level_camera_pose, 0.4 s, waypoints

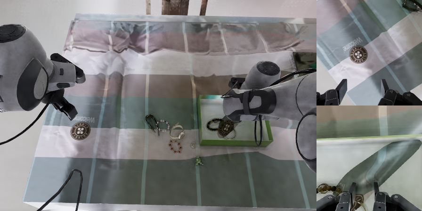R 331 939 452, 0 100 0, 100 0 -6, 34. L -305 708 365, 0 100 0, 80 0 -60, 63. Camera 964, 0 88 48, 100 0 0
R583735363500600500600500494034 L424677341500600500580500440063

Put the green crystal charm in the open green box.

R559710338500600500600500490033 L424677341500600500580500440062
